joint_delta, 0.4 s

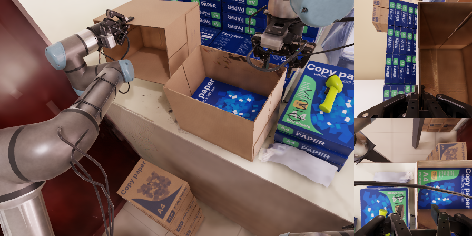R joints 80 -100 95 -85 -90 35, 433 -248 354, 0 0 -100, 71 70 0, 57. L joints 80 -47 69 -186 -130 -83, 858 120 370, 62 -76 -22, -18 13 -98, 5. Camera 3 -3 846, 60 6 -80, -19 -96 -22

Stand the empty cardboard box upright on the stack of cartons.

R500500500500500500499 L521445536591478544495
